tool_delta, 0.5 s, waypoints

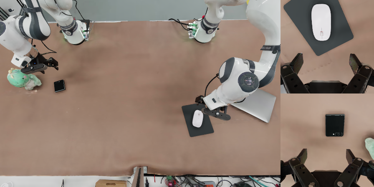R -599 785 440, 0 100 0, -95 0 -30, 84. L 364 785 197, 0 100 0, -94 0 33, 85. Camera 938, -2 94 33, 100 2 0

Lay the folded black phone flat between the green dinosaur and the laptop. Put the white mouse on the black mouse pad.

R502500501500500500501 L500500500500500500501
